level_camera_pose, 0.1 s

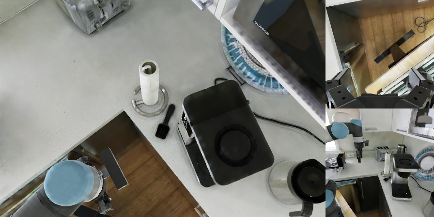R -167 818 23, -2 100 1, 49 2 -87, 85. Camera 1147, 0 96 27, 100 0 0
R458704256498600501549502413085

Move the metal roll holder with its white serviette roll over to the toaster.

R461705258502600502551500414085
